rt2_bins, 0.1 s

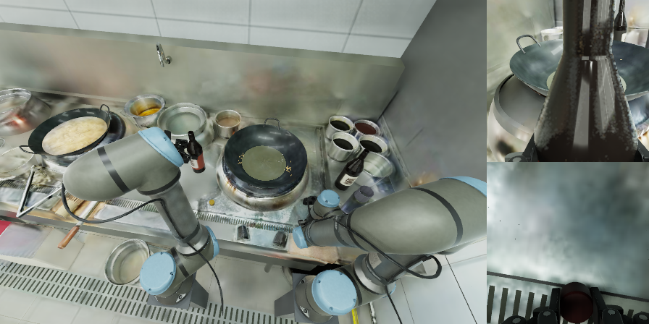R 303 -306 14, 0 0 -100, 14 -99 0, 30. L 552 294 251, 30 -89 -34, -95 -32 0, 75. Camera -109 11 1011, 63 4 -77, 9 -100 2

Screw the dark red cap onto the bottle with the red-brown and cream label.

0 129 128 130 128 128 128 254 128 128 128 128 128 128 150
